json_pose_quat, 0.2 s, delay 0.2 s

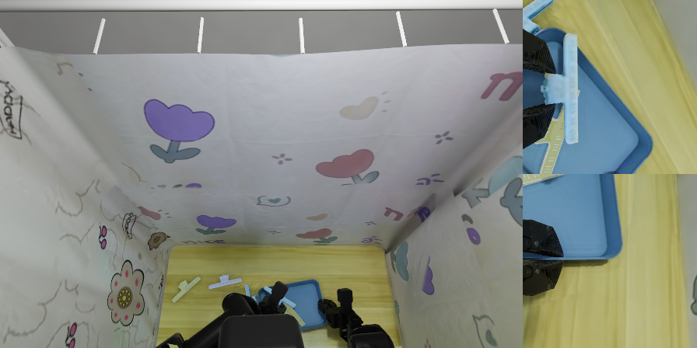R 275 -257 23, 51 28 -82, 17 -96 -22, 2. L 265 -63 68, 35 -22 -91, -53 -85 0, 35. Camera 76 -12 1446, 50 1 -87, 0 -100 -1
{"right": {"position": [0.275, -0.257, 0.023], "rotation": [0.132, -0.952, -0.050, -0.272], "gripper": 0.002}, "left": {"position": [0.265, -0.063, 0.068], "rotation": [0.059, 0.940, -0.267, 0.205], "gripper": 0.035}}

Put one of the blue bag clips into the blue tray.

{"right": {"gripper": 0.000}, "left": {"position": [0.258, -0.125, 0.067], "rotation": [0.078, 0.908, -0.360, 0.200], "gripper": 0.000}}
